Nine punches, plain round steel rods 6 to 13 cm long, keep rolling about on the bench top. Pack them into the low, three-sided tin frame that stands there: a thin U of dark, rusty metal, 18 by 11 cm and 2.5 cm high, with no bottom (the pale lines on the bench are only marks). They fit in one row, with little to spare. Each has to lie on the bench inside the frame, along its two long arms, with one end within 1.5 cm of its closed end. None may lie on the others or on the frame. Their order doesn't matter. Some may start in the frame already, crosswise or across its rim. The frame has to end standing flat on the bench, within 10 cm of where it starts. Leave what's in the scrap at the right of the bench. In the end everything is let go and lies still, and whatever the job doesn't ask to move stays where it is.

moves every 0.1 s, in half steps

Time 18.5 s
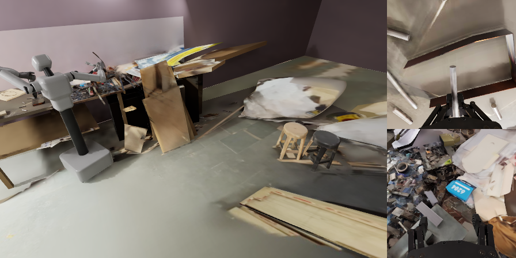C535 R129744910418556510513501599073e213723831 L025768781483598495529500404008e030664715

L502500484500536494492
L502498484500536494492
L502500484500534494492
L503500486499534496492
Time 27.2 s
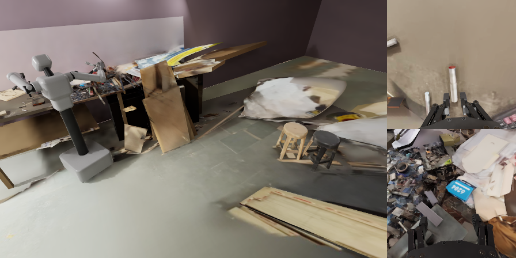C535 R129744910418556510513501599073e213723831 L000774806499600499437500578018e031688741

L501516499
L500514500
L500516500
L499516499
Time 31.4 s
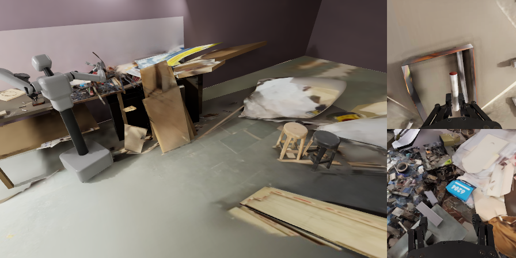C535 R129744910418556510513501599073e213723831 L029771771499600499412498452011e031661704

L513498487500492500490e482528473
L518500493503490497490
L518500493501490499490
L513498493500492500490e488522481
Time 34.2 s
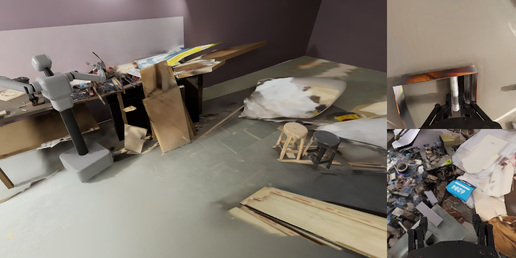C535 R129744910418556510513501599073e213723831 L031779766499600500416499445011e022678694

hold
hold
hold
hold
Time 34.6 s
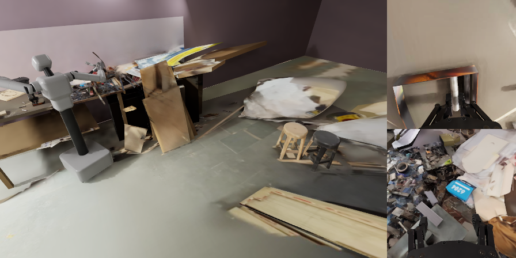C535 R129744910418556510513501599073e213723831 L031779766499600500416499445011e022679694

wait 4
L499500499500502500514
L499500499500502500509
L500500500500500500505
hold
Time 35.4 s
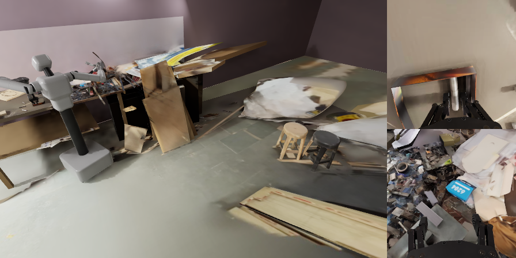C535 R129744910418556510513501599073e213723831 L030779766499600499416499446019e022679693

hold
hold
L501474501
L501446501
L500450517501508501500
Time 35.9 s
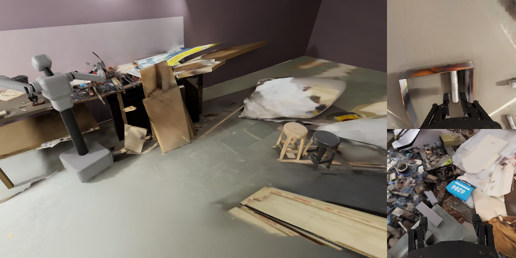C535 R129744910418556510513501599073e213723831 L031774766500600499416499445019e023676693

L504468533501514501500
L512482552500520500500
L516490565500526500500
L512496550500520500500
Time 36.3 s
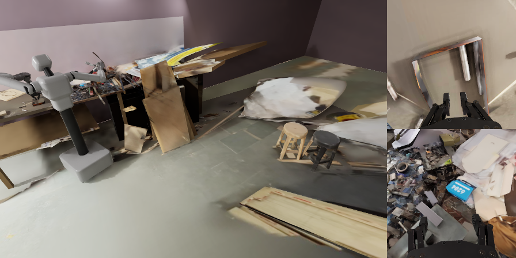C535 R129744910418556510513501599073e213723831 L033769777499600499409499459019e023674703

L512498550500520500500
L516500562500526500500
L516502551499520499500
L515502550499520499500
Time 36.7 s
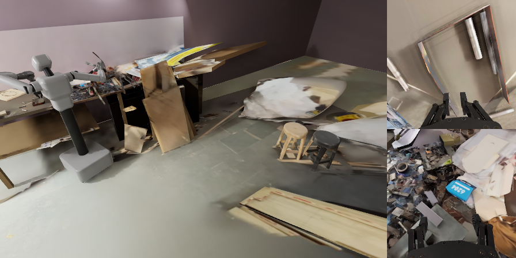C535 R129744910418556510513501599073e213723831 L035769788499600499403499474019e023676713

L515502561500526500500
L516502551501520499500
L516506548500518497500
L515508553499522499500e513510554
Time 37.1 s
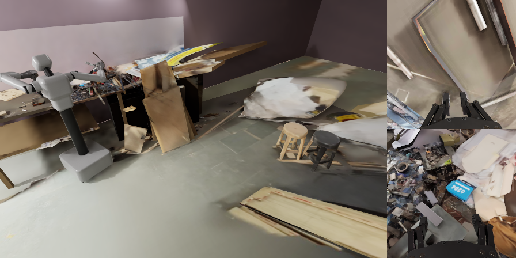C535 R129744910418556510513501599073e213723831 L038770799499600499401499490019e024680723

L518508550499520499500e532474558
L505504526499510501500
L498500518500508503500
L503500523500510500500
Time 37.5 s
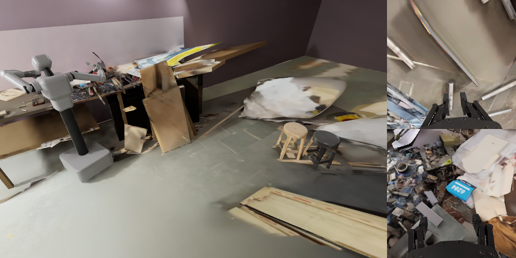C535 R129744910418556510513501599073e213723831 L040771806500600500400500499019e029676731

L504500521499510501500e529472533
L500500517499508501500
L500500514499506501500
L501500513499504501500
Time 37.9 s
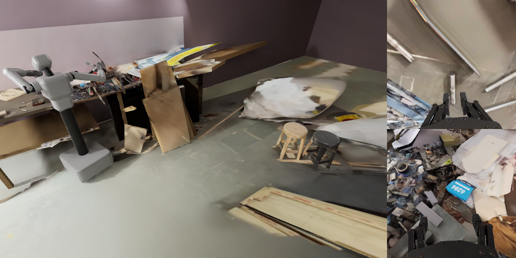C535 R129744910418556510513501599073e213723831 L041771810500600499400500505019e033674736

L501502513499506501500
L501500513
L501500510500504500500
L499500504
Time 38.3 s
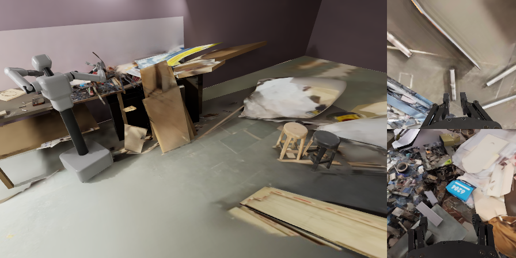C535 R129744910418556510513501599073e213723831 L042771812500600500400500508019e035673739

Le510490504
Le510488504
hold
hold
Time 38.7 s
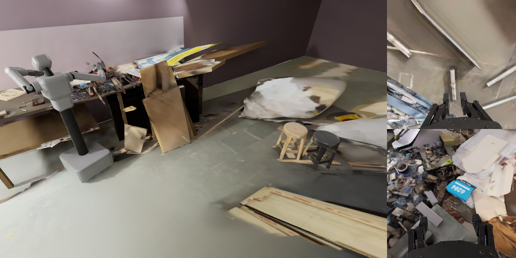C535 R129744910418556510513501599073e213723831 L042771812500600499400500508019e036672740

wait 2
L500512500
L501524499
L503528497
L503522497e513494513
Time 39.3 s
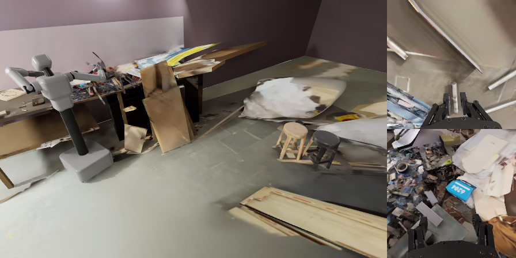C535 R129744910418556510513501599073e213723831 L041774812499600500400499508019e036673740

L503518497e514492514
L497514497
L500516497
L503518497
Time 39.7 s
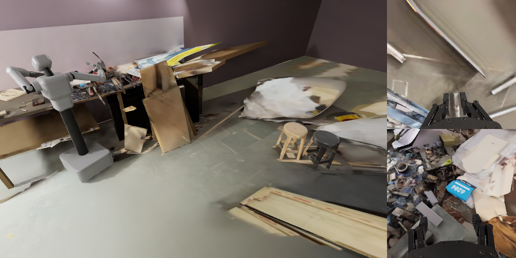C535 R129744910418556510513501599073e213723831 L042778812499600500400500508019e037673742

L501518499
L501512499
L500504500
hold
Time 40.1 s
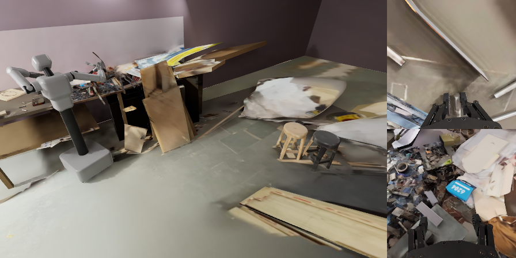C535 R129744910418556510513501599073e213723831 L042779812500600499400500509019e037674743

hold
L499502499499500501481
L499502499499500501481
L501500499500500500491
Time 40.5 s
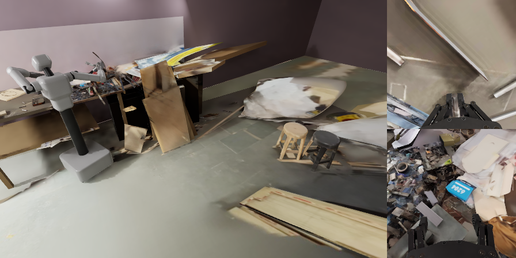C535 R129744910418556510513501599073e213723831 L042780812499600499400499509010e037674743

L501500499500500500491
L501500499500500500491
L500486500
L500470500
L500458492500496500491
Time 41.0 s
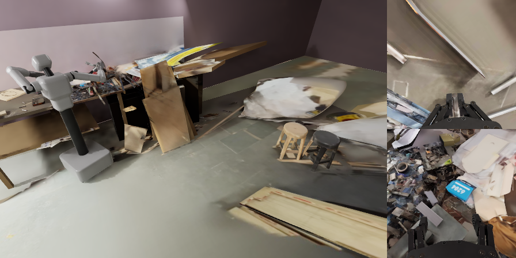C535 R129744910418556510513501599073e213723831 L042776812499600499400499508010e038671741

L500454483500492500491
L491462459501482501491
L487472440501474501491
L485482450500482503491
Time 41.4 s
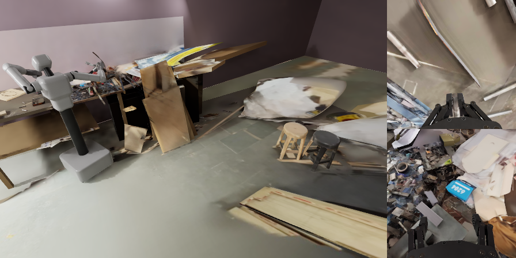C535 R129744910418556510513501599073e213723831 L041770803500600499400500494009e039662734

L487490449500480503491
L490496435500472500491e488478445
L488498448499482501491e478496452
L495500452500482500491
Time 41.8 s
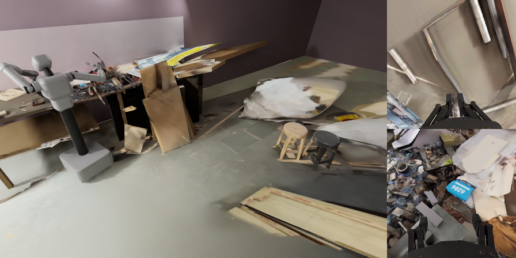C535 R129744910418556510513501599073e213723831 L039769792500600499402499478009e037658725

L497500442503474500491
L491500450500480503491e482500450
L492502455499482501491e471514447
L501506455501480496491
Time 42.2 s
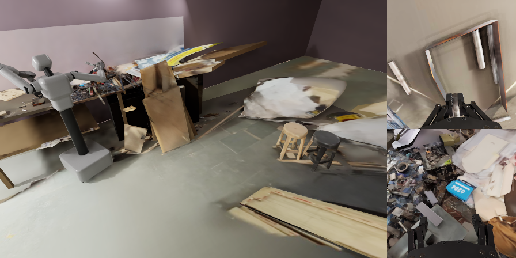C535 R129744910418556510513501599073e213723831 L037770782499600499407499463009e035658716

L498506452501480499491
L496502470501488501491
L497500477500492500491e474528461
L496500476500490500491e467538454
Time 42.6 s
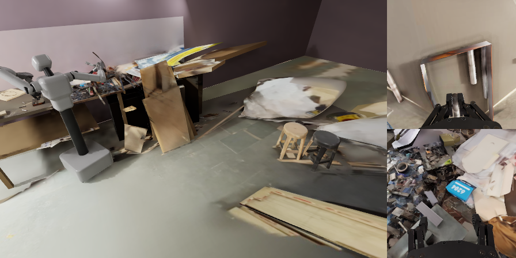C535 R129744910418556510513501599073e213723831 L036770775498600499411498455009e032659709

L505504479501490499491
L503502483501492499491
L499500484500494500491e482526470
L497500486500494500491e478534469
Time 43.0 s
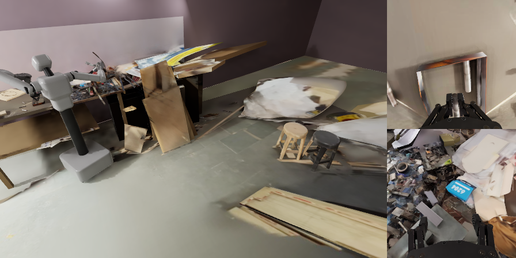C535 R129744910418556510513501599073e213723831 L036771771499600499414498449009e029663702

L506502489503494497491
L503500489501494499491
L500500489500494500491
L499498496e489520486
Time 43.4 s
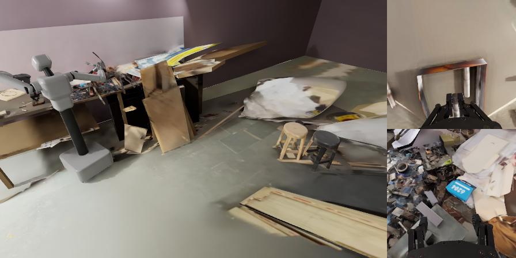C535 R129744910418556510513501599073e213723831 L036771769499600499416499446009e027666699

Le489522489
L506500503
hold
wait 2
L500516500
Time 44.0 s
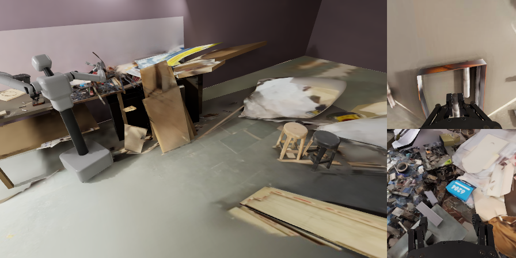C535 R129744910418556510513501599073e213723831 L036771769499600499416499445009e026669697

L499530499
L503524497
L504522496e485532496
L501522496e483538491
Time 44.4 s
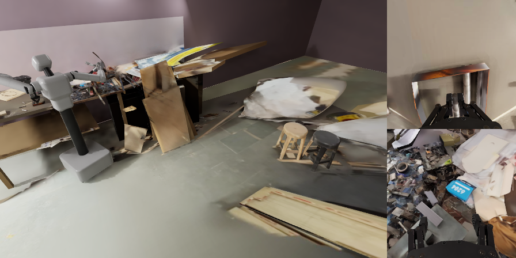C535 R129744910418556510513501599073e213723831 L036776768499600499416499446009e024673698

L507522496
L501514496
L499510496
L493506493
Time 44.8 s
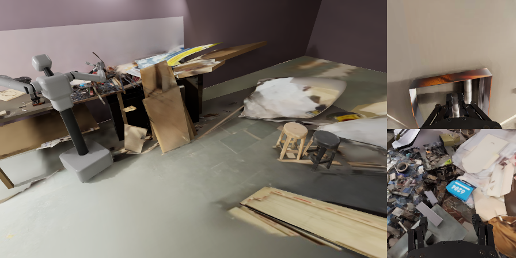C535 R129744910418556510513501599073e213723831 L036778768499600500416499446009e023676697

L490504490e495518483
L490502490e495520483
L493502493
L494500497
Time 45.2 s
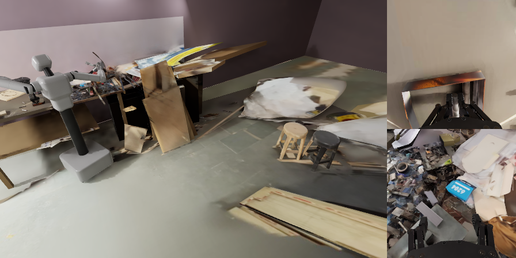C535 R129744910418556510513501599073e213723831 L034779766499600499416499445009e022678694

hold
hold
hold
L499500499500500500514
L499500499500500500508
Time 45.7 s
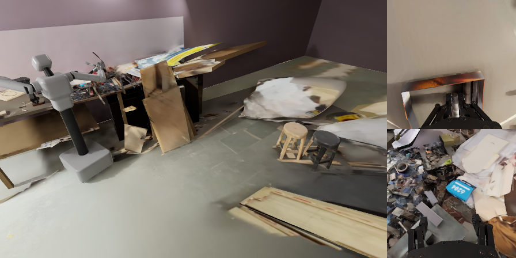C535 R129744910418556510513501599073e213723831 L034779766500600499416499445014e022678694

L497500500500500500505
L500500500
hold
hold
L500474500
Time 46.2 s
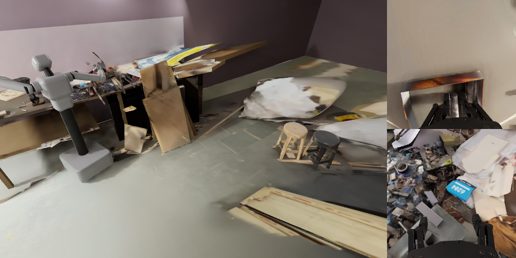C535 R129744910418556510513501599073e213723831 L034779766500600499416499446017e022678693

L500446500
L483448505501498501500
L466466508501494501500
L445480509501486501500
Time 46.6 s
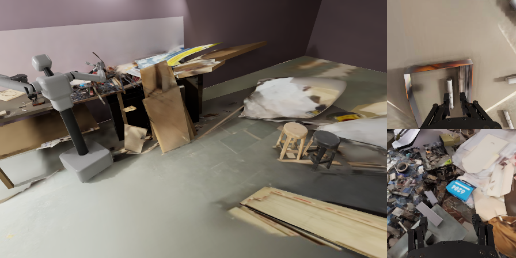C535 R129744910418556510513501599073e213723831 L031770766500600499417500444017e024674692

L431488509499480501500
L435492508499482501500
L436498509500484500500
L432502508500482500500
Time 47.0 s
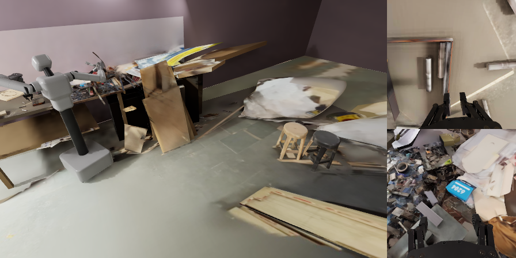C535 R129744910418556510513501599073e213723831 L016768768499600499426499432017e024675693

L438502508500482500500
L440504508500482500500
L438508508500484500500
L443508508500484500500
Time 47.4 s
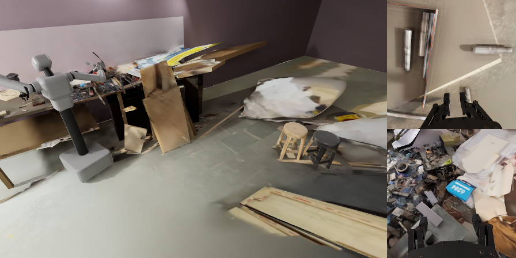C535 R129744910418556510513501599073e213723831 L003769770499600500435499424017e023676696

L466506505500490500500
L473506504500492500500
L470504504499492499500
L472504502499492499500
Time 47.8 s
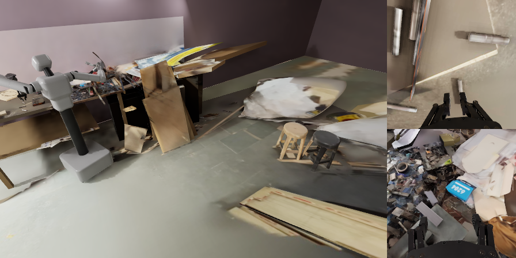C535 R129744910418556510513501599073e213723831 L000770771500600500441499420017e022677699

L476504501
L482504501500496500500
L484502504
L487502504500496500500
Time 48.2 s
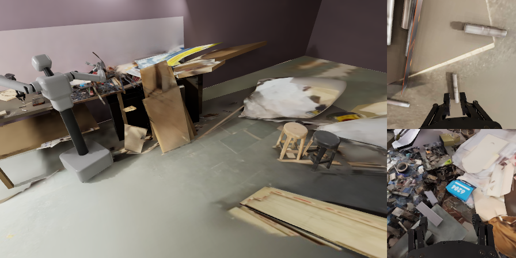C535 R129744910418556510513501599073e213723831 L000770771499600499443499418017e022678700

L487502504
L486502503500496500500
L490502501
L496502501
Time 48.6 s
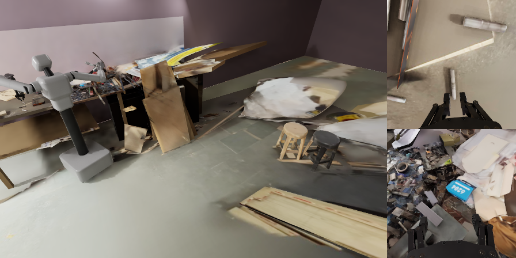C535 R129744910418556510513501599073e213723831 L000770772499600500445499417017e021679702

hold
hold
hold
L503516500
L501526499
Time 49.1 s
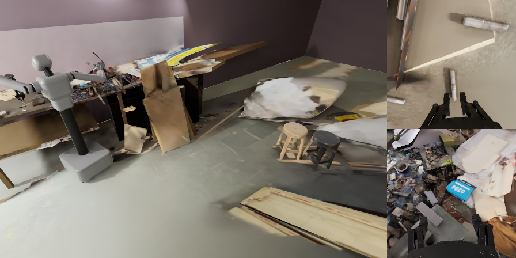C535 R129744910418556510513501599073e213723831 L000772772499600500445499417017e021679702

L503528500
L503520500
L501516501
L501514501
